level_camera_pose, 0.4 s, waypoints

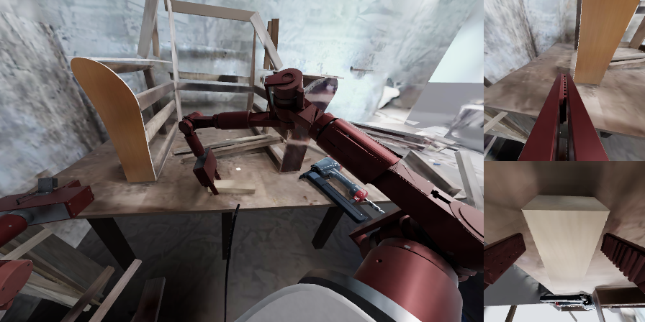R -88 482 552, 35 93 3, -2 -2 100, 88. L -483 336 357, -28 25 93, 96 0 29, 0. Base. Head -36 33. Camera 508, 3 53 85, 100 -6 0
R478620388535593503498498600088 L379584339472525593596500529000 B500500500 E500500

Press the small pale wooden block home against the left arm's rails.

R479622388536593503499497600087 E501500
